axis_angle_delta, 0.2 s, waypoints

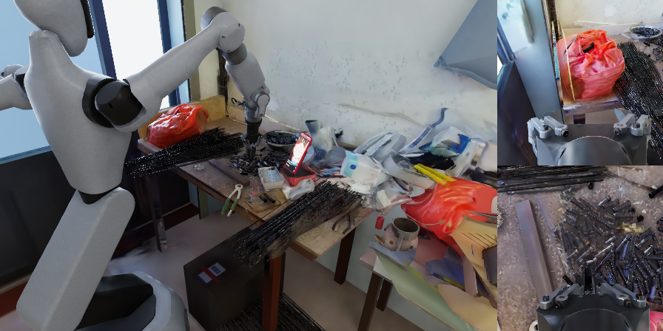R 538 -277 59, 9 13 -99, 85 -53 1, 12. L 300 437 220, 74 -33 -58, -40 -92 1, 90. Camera -518 -931 681, 75 47 -47, 53 -85 0

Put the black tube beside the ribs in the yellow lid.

right position: -5.5 -4.2 0.1; rotation: 0.10 0.43 0.90 1.6; gripper: 0.8
